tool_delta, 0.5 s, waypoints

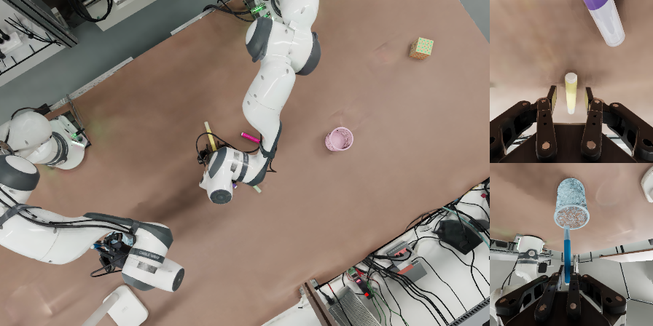R -501 1158 -234, -88 44 19, -21 1 -98, 14. L -131 1360 131, -16 81 56, -95 2 -30, 40. Camera 1382, 0 100 4, 100 0 0

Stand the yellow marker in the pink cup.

R577502539499501501486 L505500501499502501499
